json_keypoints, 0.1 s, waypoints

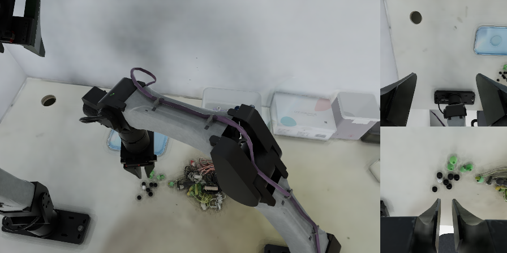R 146 98 69, 3 -2 -100, 22 -98 3, 16. L 280 359 313, 48 1 -88, 2 -100 0, 87. Camera -107 -58 715, 53 8 -85, 16 -99 0
{"right": {"points": [141.7, 100.6, 189.3, 141.6, 115.6, 68.9, 149.4, 80.4, 69.9]}, "left": {"points": [222.2, 357.5, 418.0, 280.6, 305.6, 312.4, 278.7, 412.5, 312.9]}}

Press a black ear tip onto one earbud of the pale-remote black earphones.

{"right": {"points": [141.9, 107.3, 169.3, 142.7, 124.0, 49.2, 150.3, 89.5, 49.6]}, "left": {"points": [222.1, 357.5, 418.0, 280.6, 305.5, 312.4, 278.7, 412.5, 312.9]}}
